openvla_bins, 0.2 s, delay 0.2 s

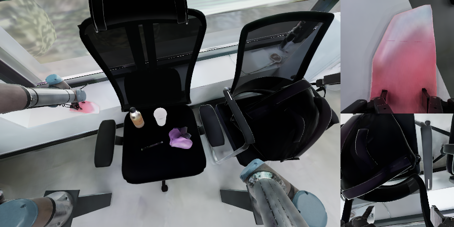R 533 -102 451, 1 -1 100, -100 3 1, 88. L -704 -59 1086, -1 47 88, -11 87 -47, 54. Camera 950, 0 -47 -88

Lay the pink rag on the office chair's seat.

128 128 128 128 128 128 255 128 128 128 128 128 128 41
